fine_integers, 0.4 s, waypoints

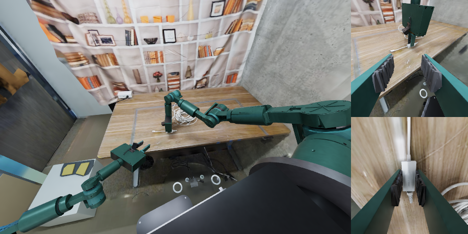R 582 -212 26, 2 0 -100, 92 -39 2, 21. L 455 -12 130, 54 -74 -41, -80 -60 3, 44. Base. Head -24 45. Camera 53 -31 726, 65 -29 -71, -40 -92 0
58189,-21244,2553,26071,17298,296,2115,45499,-1154,13037,20500,-9921,13060,4422,0,0,0,-4189,7841

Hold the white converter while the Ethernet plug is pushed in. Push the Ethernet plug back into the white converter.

58097,-21198,2282,26068,17371,374,0,45499,-1154,13036,20480,-9932,13071,4532,-6,-3,0,-4172,7843
